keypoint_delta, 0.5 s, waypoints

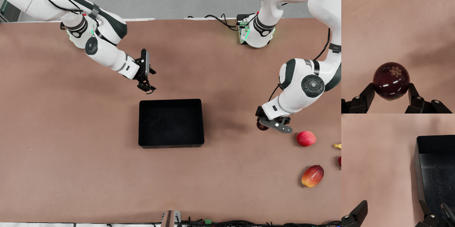R -97 896 482, 58 81 1, 2 0 -100, 85. L 425 921 281, 1 100 -1, -91 2 42, 58. Camera 1064, -2 94 33, 100 2 0

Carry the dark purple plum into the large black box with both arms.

R500500500499501506500501497 L497491511534499487462502521
